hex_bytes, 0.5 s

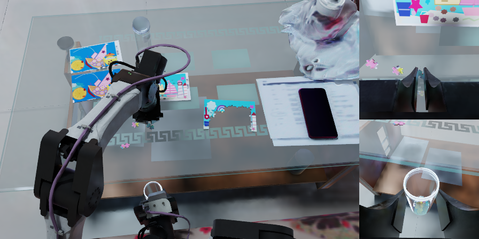R -75 831 231, -25 13 96, 97 -2 25, 51. L -94 778 436, -3 93 37, 100 0 7, 10. Camera 794, -1 87 49, 100 1 0

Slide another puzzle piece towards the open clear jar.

8008008008008008008BC6A98007738017D37FAE11
